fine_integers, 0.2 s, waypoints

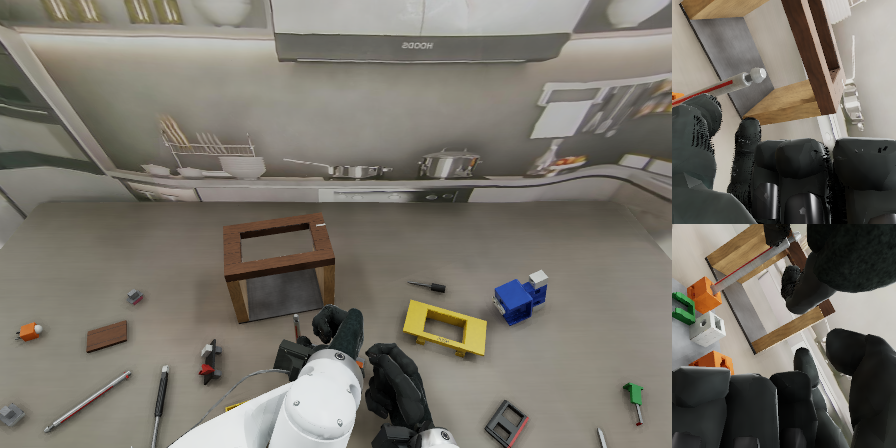R 402 -67 113, 63 50 59, -62 -12 77, 15, tips -15 -136 175, -15 -164 175, -15 -132 119, 0 -126 108, 13 -127 98. L 428 34 120, 38 60 -71, 84 -54 -1, 20, tips -7 140 187, -8 170 181, -9 142 118, 2 139 106, 16 129 87. Camera 96 -6 694, 72 1 -69, 3 -100 1
40182,-6656,11334,3270,10450,17780,1504,-1534,-13566,17528,-1544,-16360,17459,-1478,-13202,11897,-23,-12647,10751,1257,-12745,9808,42772,3416,11968,-22884,-12416,-9425,1972,-748,14039,18698,-805,16951,18113,-919,14190,11786,192,13906,10603,1618,12915,8692

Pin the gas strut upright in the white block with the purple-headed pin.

40173,-6672,11320,3288,10457,17778,1659,-1470,-13610,17503,-1511,-16287,17416,-1477,-13201,11898,-23,-12647,10751,1258,-12745,9810,42637,3166,11989,-22916,-12403,-9404,2155,-667,14116,18660,-754,16868,18061,-920,14190,11786,192,13906,10602,1617,12915,8691
